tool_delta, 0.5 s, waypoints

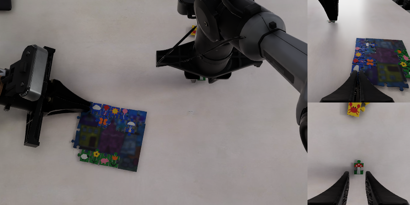R 128 808 314, 0 100 0, 100 0 2, 22. L -74 820 259, 90 44 -9, -9 -2 -100, 1. Camera 831, 5 95 31, 100 -6 0

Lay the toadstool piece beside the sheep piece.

R501501508501499501499 L500500500500500500499
